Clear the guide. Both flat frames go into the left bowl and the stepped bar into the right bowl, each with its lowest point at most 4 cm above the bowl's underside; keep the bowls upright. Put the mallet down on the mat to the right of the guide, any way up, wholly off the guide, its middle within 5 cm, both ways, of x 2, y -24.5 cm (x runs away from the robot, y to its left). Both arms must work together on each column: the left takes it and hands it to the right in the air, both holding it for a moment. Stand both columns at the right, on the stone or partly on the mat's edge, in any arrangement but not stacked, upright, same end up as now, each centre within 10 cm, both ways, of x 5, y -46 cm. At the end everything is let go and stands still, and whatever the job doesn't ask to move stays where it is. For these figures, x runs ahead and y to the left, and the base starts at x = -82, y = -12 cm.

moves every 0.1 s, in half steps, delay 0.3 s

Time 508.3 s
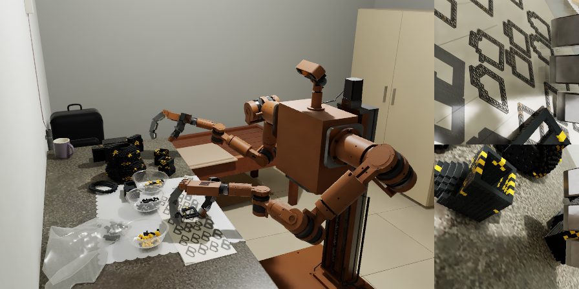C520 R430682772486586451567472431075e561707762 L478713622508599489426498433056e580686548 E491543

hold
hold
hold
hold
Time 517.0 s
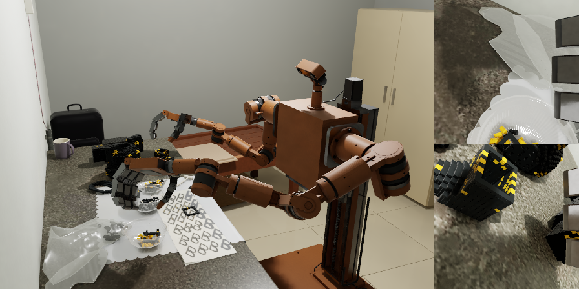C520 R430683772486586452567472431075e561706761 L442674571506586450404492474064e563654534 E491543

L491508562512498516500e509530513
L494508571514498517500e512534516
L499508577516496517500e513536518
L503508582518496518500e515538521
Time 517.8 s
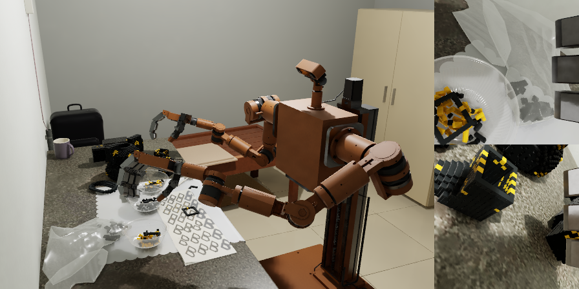C520 R430683772486586452567472431075e561706761 L440677597488593466409476467064e568667540 E491543

L537512567521488512500e524538524
R501494498e501504511 L548514570532488505500e522538523
R499506502 L555522564535486502500e524542524
R500504500 L558524552529484500500e528538527
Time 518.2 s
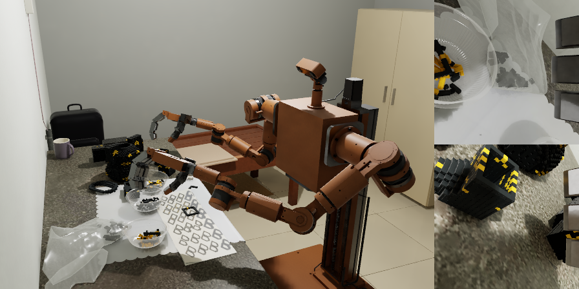C520 R430683772486586451567472432075e561706760 L445678611480596479414473458064e573675545 E491543

L558526544528484498500e528536527
L560528538526484495500e528532525
L560530530524484495500e527530522
L560532524523486492500e525526520
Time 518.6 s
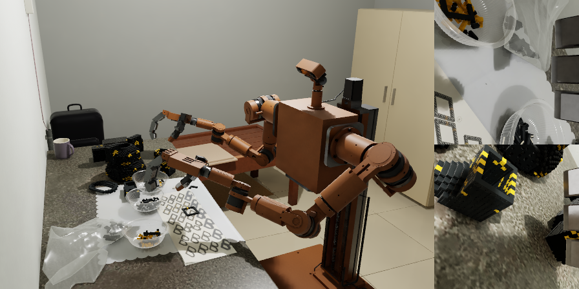C520 R430683772486586452567472431075e561706761 L456682623480598498419482444064e578682550 E491543

L555534518519486491500e524524519
L552532515515486490500e520520518
L547528511513488491500e516516515
L537524509510492493500e514514510
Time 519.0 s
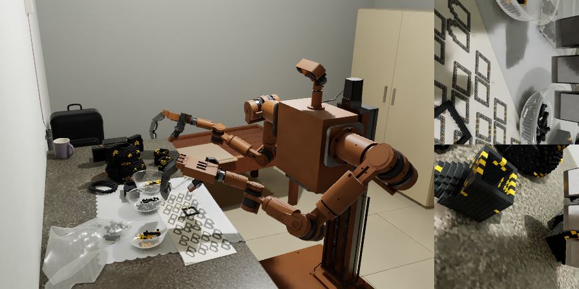C520 R430683772486586451567472431075e561706761 L468688629483598513426496433064e583688554 E491543

L527520506508494494500e510510507
L515512504505496497500e507506506
L506504502e501504502
hold
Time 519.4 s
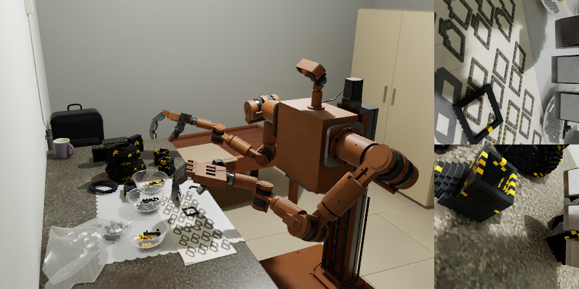C520 R430683772486586451567472431075e561706761 L477693631488597520431506428064e586690557 E491543

hold
hold
hold
L501510498495500496500e499500502
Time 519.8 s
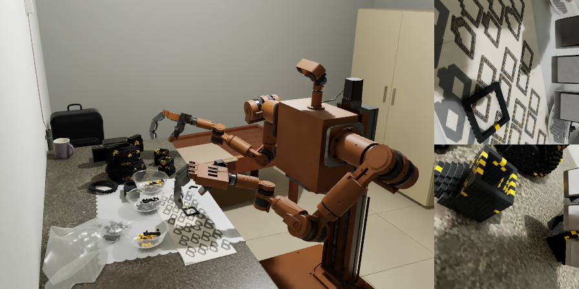C520 R430683772486586451567472431075e561706761 L478694632488597521432508427064e587691558 E491543

L501532496484500489500e496498507
L502554494474500482500e494494515
L504566493467500478500e493492519
L506564493467502478500e492490521
L507552496472504482500e493492517
L507534498483502487500e495496511
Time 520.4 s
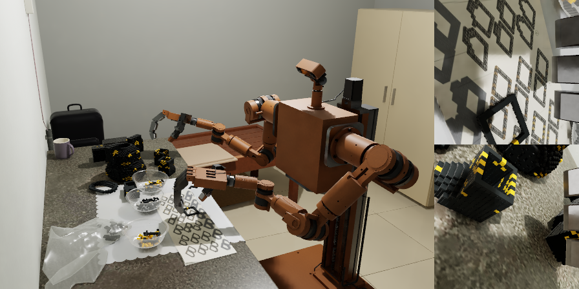C520 R430683772486586451567472431075e561706761 L479702630498600507433504426064e586690560 E491543

L504514501493500494500e498498506
L499504502
hold
hold
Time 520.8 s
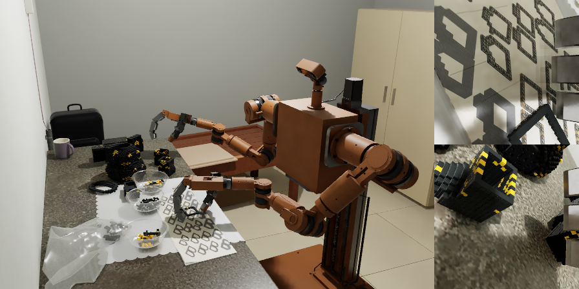C520 R430683772486586451567472431075e561706761 L480711629509599489432498427064e585689563 E491543

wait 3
L498504499
L496504501
L496504501
hold
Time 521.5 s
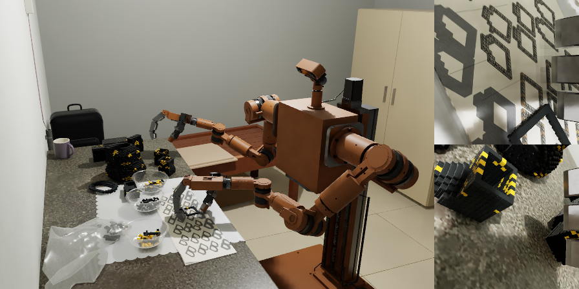C520 R430683772486586451567472431075e561706761 L480712629509599489432498427064e585688563 E491543

hold
L500504500
L500506500
L500508500
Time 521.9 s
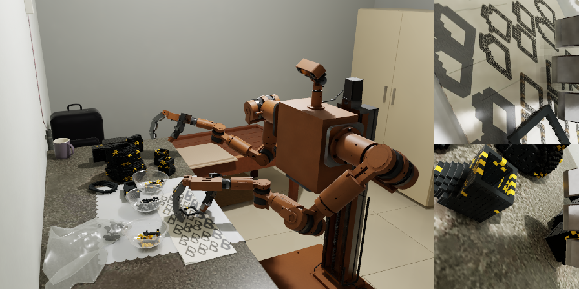C520 R430683772486586451567472431075e561706761 L479712629509599489432498427064e584688563 E491543

L500508500
L500506500
L500506500
L500500500
L500500500
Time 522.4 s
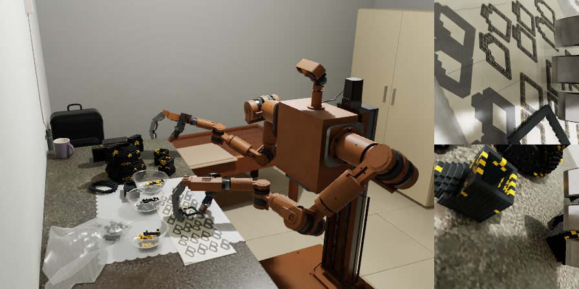C520 R430683772486586451567472431075e561706761 L479712629509599489432498427064e584688563 E491543

hold
hold
L500504500
L501506502
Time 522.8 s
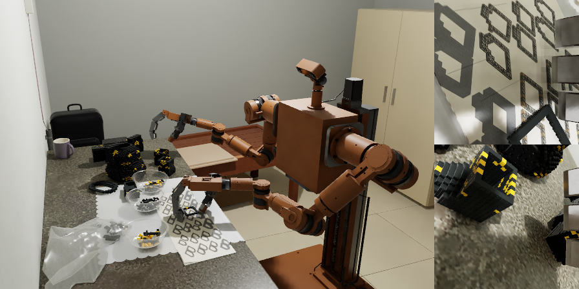C520 R430683772486586451567472431075e561706761 L479712629509599489432498427064e584688563 E491543

L501504502501500498500
L502504501
L502506501
L501506502
L501504502502500499489
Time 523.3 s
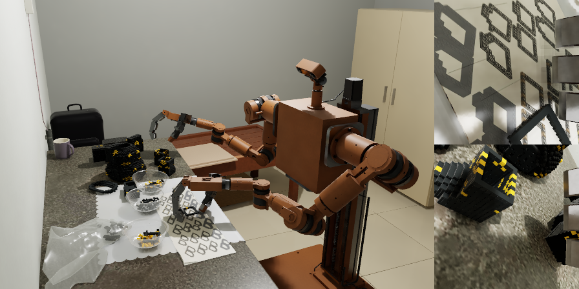C520 R430683772486586451567472431075e561706761 L479712630509599489432498427064e584688564 E491543

L501504502503500497489
hold
hold
hold
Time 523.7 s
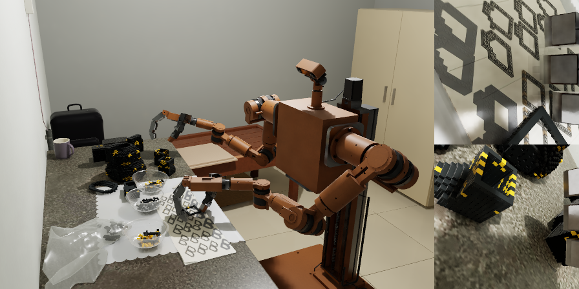C520 R430683772486586451567472432075e561706761 L479713630510599490432499427052e585688564 E491543

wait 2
L500502500501500498500
L500502500501500496500
L500502500503500497491
L500502500502500499491
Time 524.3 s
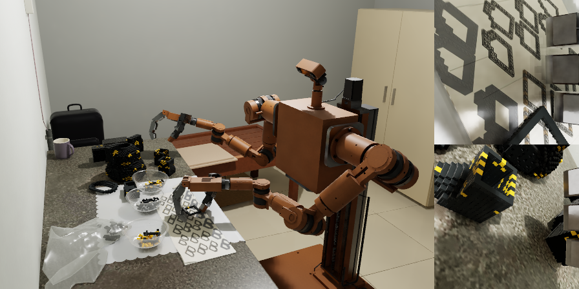C520 R430683772486586451567472432075e561706761 L479713630511599490432500427053e585688564 E491543

hold
hold
hold
hold
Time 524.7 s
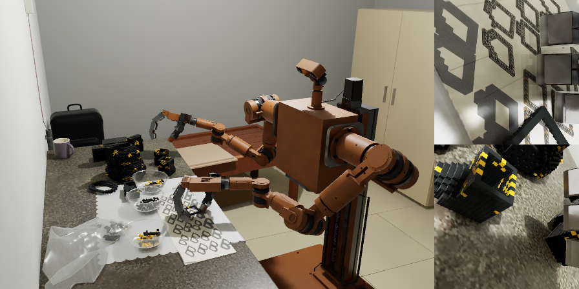C520 R430683772486586451567472432075e561706761 L479713630512599491432502427044e585688564 E491543

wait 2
L500496500496500505500
L502492501494502513500
L502484501494502513500
L500476500493502510500
L498444499496500505500
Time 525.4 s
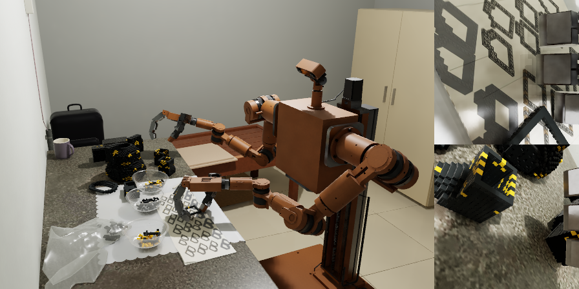C520 R430683772486586451567472432075e561706761 L480712631508599490431498427044e585688564 E491543

L500416500
L499404498
L499404502
L499444502
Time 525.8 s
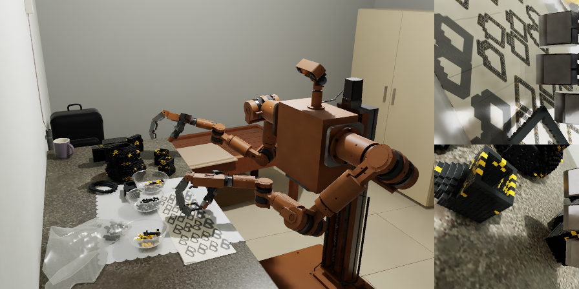C520 R430683772486586451567472432075e561706761 L480706630505599486431493428044e584688563 E491543

L499484502
hold
hold
hold
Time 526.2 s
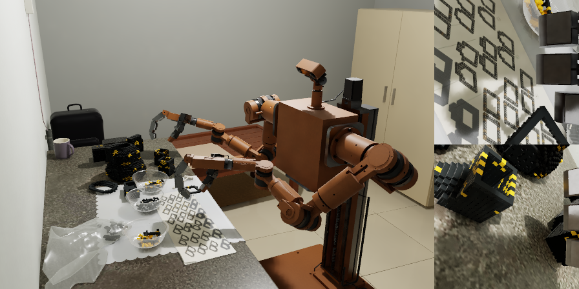C520 R430683772486586451567472432075e561706761 L480689630504599487431493428044e581684565 E491543

L496498499499502502500e499502498
L486492498498502506500e498500493
L471480494499504510500e495496490
L455470489499506512500e490494485
L444462484496510515500e487490482
L437456482495512517500e486488477
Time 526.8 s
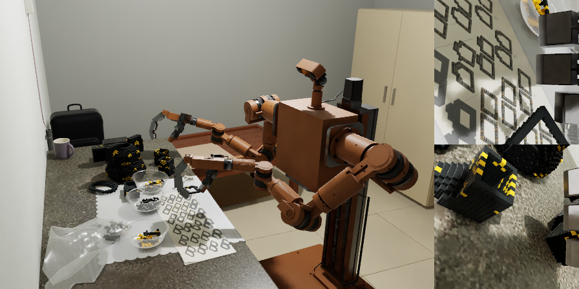C520 R430683772486586451567472432075e561706761 L477689630501599487430491429044e580684564 E491543

L431454478493514519500e484486475
L429454473489516518500e481482472
L430458469485516515500e480480469
L433464466484518512500e480478469
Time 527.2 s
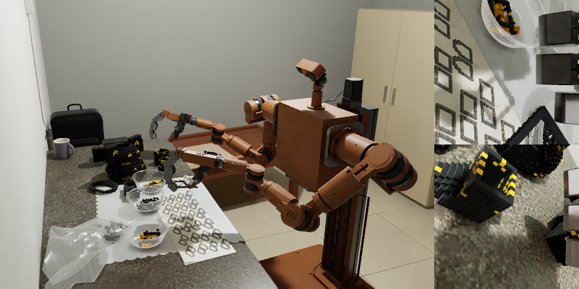C520 R430683772486586451567472432075e561706761 L464680627488598485426481435044e578681559 E491543

L437474459481520509500e481476465
L442484450478520504500e480474463
L446494441478518498500e480470463
L455506433478516491500e480468463
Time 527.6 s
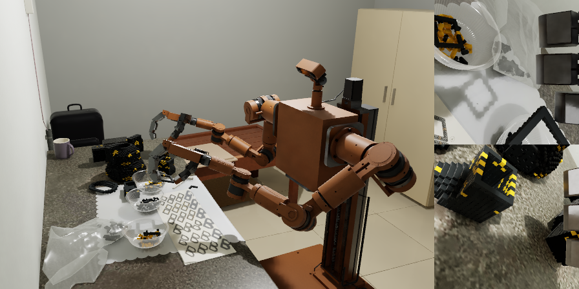C520 R430683772486586451567472432075e561706761 L452673621478595478421469447044e574678554 E491543

L463516425479514488500e481468463
L473522421482514482500e483468464
L480526417486510477500e486468469
L486536396476506476500e485466466
